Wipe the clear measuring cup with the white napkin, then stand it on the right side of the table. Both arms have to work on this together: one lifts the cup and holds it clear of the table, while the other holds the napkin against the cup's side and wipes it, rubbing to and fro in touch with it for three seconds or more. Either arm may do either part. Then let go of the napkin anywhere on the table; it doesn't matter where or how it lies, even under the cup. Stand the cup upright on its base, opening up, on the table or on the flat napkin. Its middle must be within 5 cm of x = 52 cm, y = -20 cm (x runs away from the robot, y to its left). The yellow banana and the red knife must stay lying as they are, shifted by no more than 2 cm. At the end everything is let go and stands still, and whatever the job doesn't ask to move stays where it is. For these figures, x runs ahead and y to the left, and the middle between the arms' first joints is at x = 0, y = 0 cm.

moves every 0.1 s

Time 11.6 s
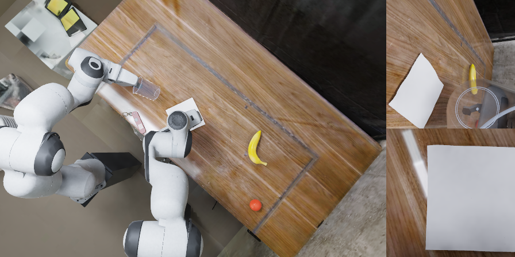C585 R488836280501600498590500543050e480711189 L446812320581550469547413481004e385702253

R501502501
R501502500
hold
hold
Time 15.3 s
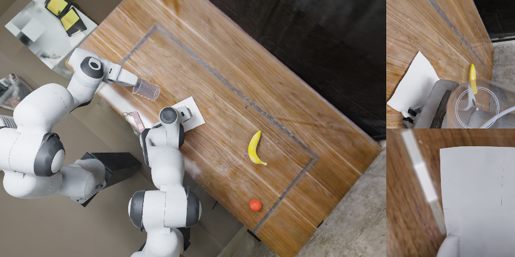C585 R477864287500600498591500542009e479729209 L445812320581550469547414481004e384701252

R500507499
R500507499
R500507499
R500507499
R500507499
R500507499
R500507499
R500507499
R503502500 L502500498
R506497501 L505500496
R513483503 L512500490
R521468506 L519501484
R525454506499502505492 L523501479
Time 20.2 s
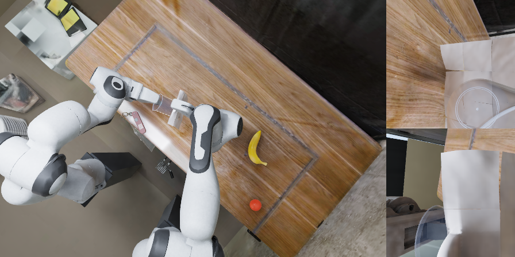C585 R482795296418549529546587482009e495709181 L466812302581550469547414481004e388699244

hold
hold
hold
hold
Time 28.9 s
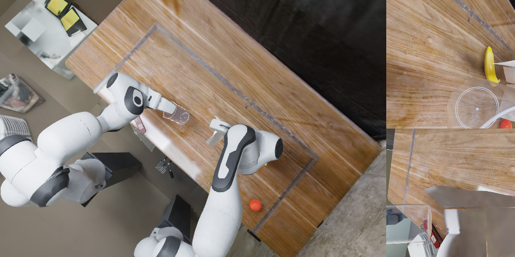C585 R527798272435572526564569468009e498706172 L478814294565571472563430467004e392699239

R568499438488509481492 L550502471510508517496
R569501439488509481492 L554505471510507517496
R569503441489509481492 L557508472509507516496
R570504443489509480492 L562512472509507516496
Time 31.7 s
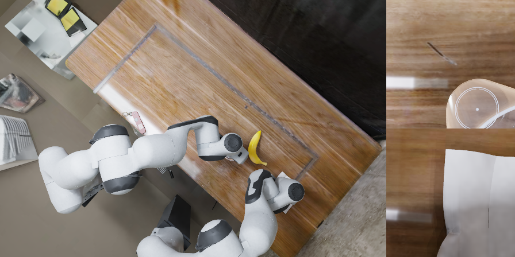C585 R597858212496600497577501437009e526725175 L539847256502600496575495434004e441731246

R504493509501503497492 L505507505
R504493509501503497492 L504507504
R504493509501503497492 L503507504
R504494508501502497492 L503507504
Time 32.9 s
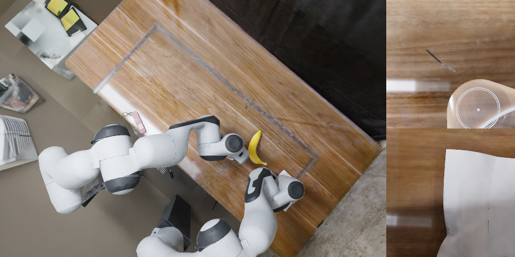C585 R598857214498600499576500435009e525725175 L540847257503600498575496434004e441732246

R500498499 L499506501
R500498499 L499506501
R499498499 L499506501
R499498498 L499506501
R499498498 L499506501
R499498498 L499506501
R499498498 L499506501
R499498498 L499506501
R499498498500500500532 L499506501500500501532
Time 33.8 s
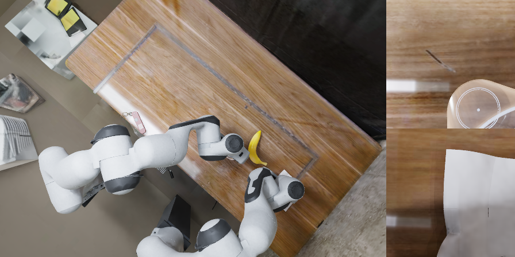C585 R599857214499600499576500435010e525725175 L540847257503600498575496434007e441732246

R499499498500500500532 L499506501500500501532
R498499498500500500527 L499506501500500501526
R498500498500500500506
R498500498 L502496499
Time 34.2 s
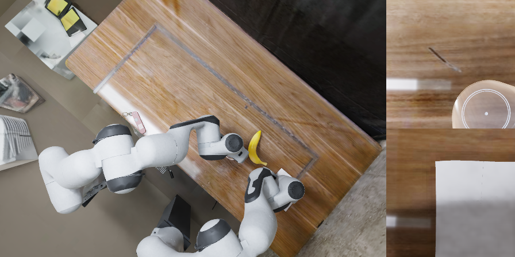C585 R599856214499600499576500435041e525725175 L540850258501600498575497434036e442733247

R498500498 L502493499
R498500498 L501494499
R498500498 L499495499
R498500499 L497497499
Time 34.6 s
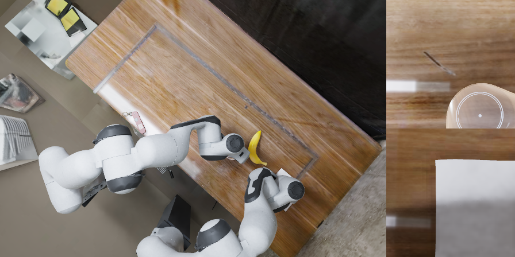C585 R599856214499600499576500435041e525724175 L541850258502600498575497434035e442733246

R498494499 L497492500
R499488500 L496487500
R499470500 L496472500
R499455500 L495458499
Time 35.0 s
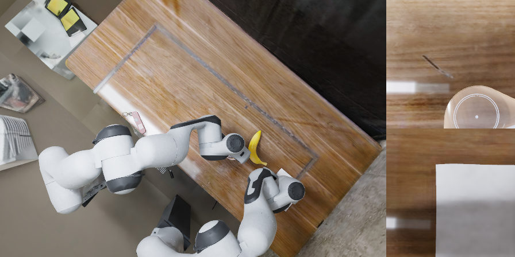C585 R599853214500600499576499435041e523722174 L542847258503600498575496434035e442732246

R496437495 L491441496
R494425491 L488430493
R489426480 L479431483
R484433470 L471437475
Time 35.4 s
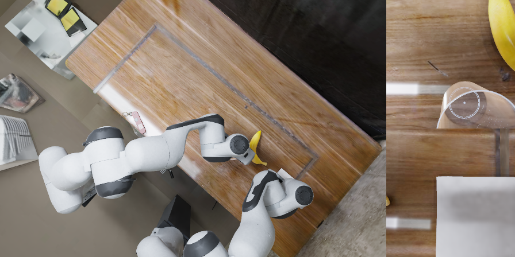C585 R599832212501600499575499434041e514713168 L543829257504600501574498433035e436724244

R482449466 L465452471497499502500
R482462465 L462464470497499502500
R486476472500498503500 L465477476496499502500
R490485479500497503500 L469485481496499502500
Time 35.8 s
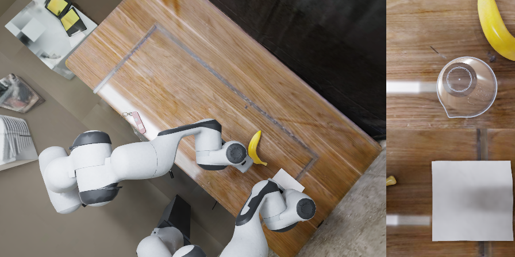C585 R595820203501600499574499433041e504705161 L538818251504600502574498433035e429717240

R494493488500497502500 L475492487496499502500
R497498494500497502500 L480496490496499502500
R498500497500497502500 L483498491496499502500
R500500498500497502500 L485498492496499501500
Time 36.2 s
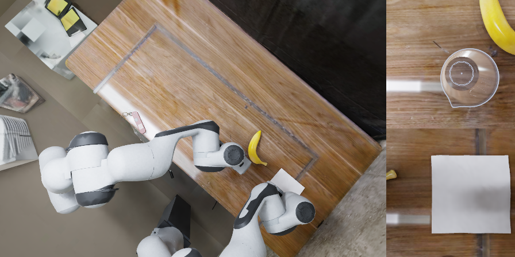C585 R594819202501600499574499433041e503704160 L536817250503600502574499433035e427715239

R500500498500497502500 L485497492496499501500
R500499498500497502500 L486497492496499501500
R500499498500497502500 L486497492496499501500
R501499498500497502500 L486497492496499501500
R501499498500497502500 L486497492496499501500
R501499498500497502500 L486497492496499501500
R501499498500497502500 L487497494497499501500
R501499498500497502500 L490496496
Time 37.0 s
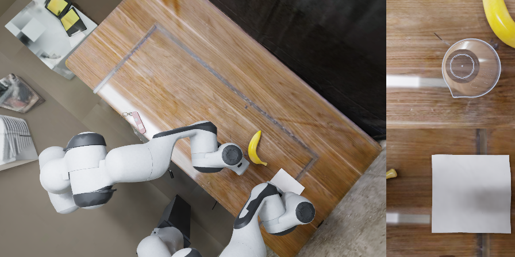C585 R594819201500600499575499434041e503704160 L533817248502600499576498435035e426714239

L494497499
L497498500
R501498502
R501498503
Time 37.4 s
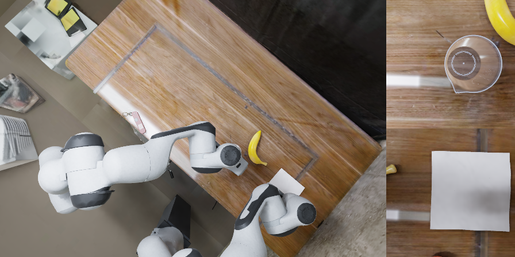C585 R594819200499600498576500435041e503704159 L532816248502600499576498435035e425713238

R500499504
R500500503
R500500503
R500500502
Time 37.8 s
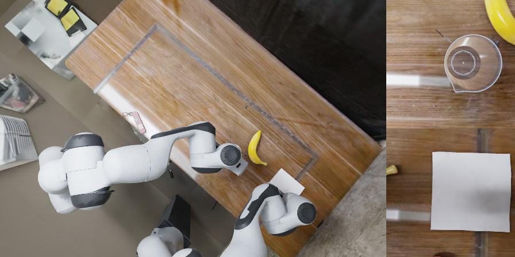C585 R594819201499600498576500435041e503704159 L532816248502600499576498435035e425713238

R500500502
R500500502
R500500502
R500500502
hold
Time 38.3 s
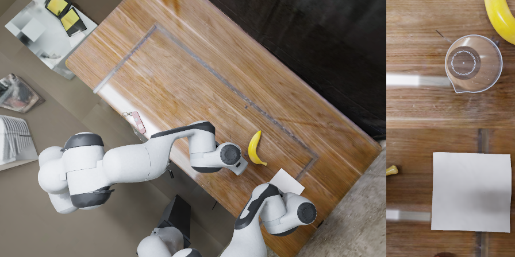C585 R594819201499600498576500435041e503704159 L532816248502600499575497434035e425713239

hold
hold
hold
hold
hold
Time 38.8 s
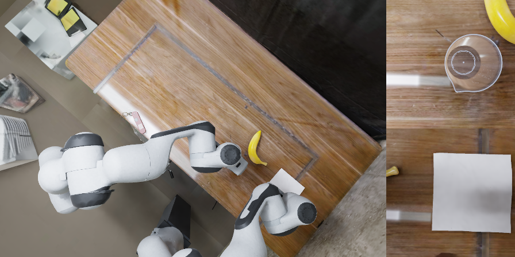C585 R594819201499600499576500435041e503704159 L532816248502600498575498434035e425713239

done
